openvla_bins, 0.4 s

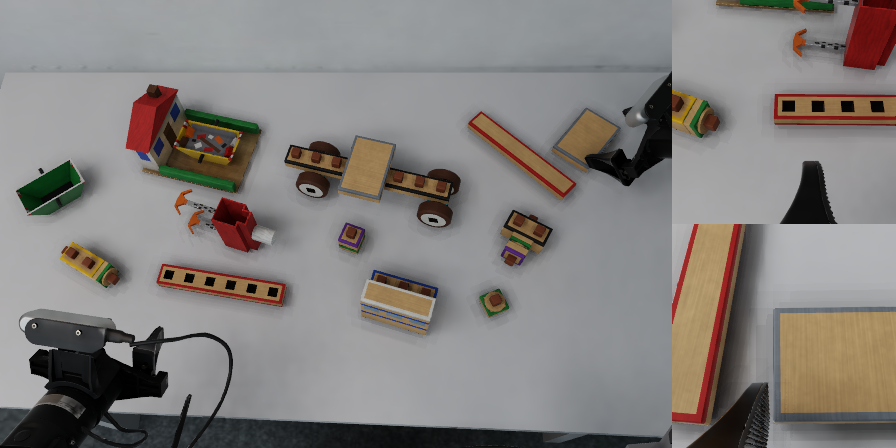R 422 -132 919, -48 -12 87, 66 -70 27, 99. L -239 128 702, 16 -41 90, 98 15 -11, 56. Camera 849, -6 -41 -91

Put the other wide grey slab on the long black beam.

125 128 134 128 128 128 255 128 128 128 128 128 128 145
